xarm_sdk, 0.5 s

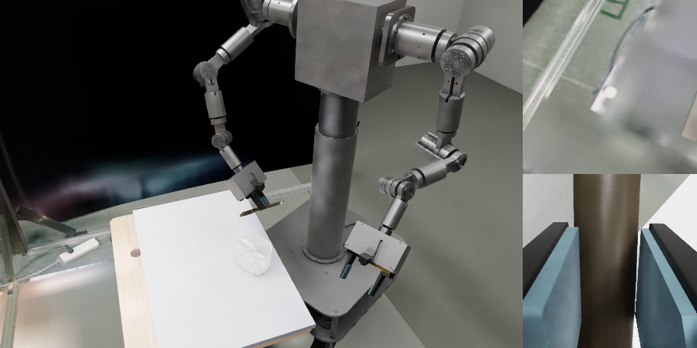R 322 -81 215, -9 69 -72, 98 21 7, 16. L 471 403 295, 72 2 -70, -2 -100 -4, 82. Base. Camera 1239 758 1201, -61 -56 -56, -68 73 0
right.set_servo_cartesian([321.6, -81.5, 215.1, 174.3, -43.6, 106.0])
right.set_gripper_position(164)
left.set_servo_cartesian([471.0, 403.2, 295.3, -176.3, -45.9, -3.9])
left.set_gripper_position(850)
base.move(0.0, 0.0, 0.0)

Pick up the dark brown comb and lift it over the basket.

right.set_servo_cartesian([321.0, -71.3, 241.1, 169.9, -46.3, 113.9])
right.set_gripper_position(89)
left.set_servo_cartesian([471.1, 403.3, 295.4, -176.3, -45.9, -4.0])
base.move(-0.1, -0.2, 0.0)
